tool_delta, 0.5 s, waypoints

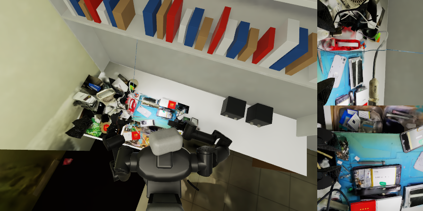R 136 1300 272, -24 92 32, 28 -26 93, 30. L -304 1133 325, 26 59 77, 95 -2 -31, 92. Camera 1369, -1 94 33, 100 1 0

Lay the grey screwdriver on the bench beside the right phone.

R549506517495500498499
